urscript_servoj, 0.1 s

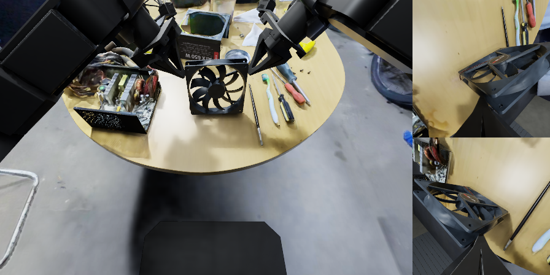R joints -66 35 63 -100 -106 -39 76, 549 -75 131, -12 57 -81, 28 -77 -58, 0. L joints 55 -31 -49 101 90 40 -87, 548 82 123, -10 -57 -81, -27 -77 58, 0. Torso joints 120. Base. Camera 219 25 407, 50 0 -87, 0 -100 0
servoj([-1.1464, 0.6135, 1.0996, -1.7388, -1.8416, -0.6783, 1.3188]) # right
rq_move(255) # right
servoj([0.9680, -0.5465, -0.8630, 1.7564, 1.5717, 0.7064, -1.5176]) # left
rq_move(255) # left
set_torso([0.120])
set_base([0.000, 0.000, 0.0000])

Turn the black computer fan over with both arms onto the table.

servoj([-1.1468, 0.5998, 1.1126, -1.6406, -1.7930, -0.5614, 1.3149]) # right
servoj([1.0254, -0.5482, -0.9434, 1.6567, 1.6360, 0.5708, -1.4281]) # left
set_base([0.000, 0.000, 0.0003])
